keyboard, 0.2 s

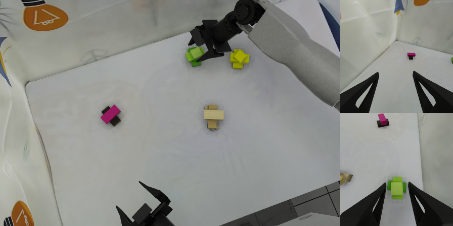R 73 1195 396, -64 72 -28, -40 0 91, 53. L -100 1079 -21, -67 37 65, 70 0 72, 80. Camera 1251, 0 98 18, 100 0 0

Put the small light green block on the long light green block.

R> d4 r32 k1 j1 z4
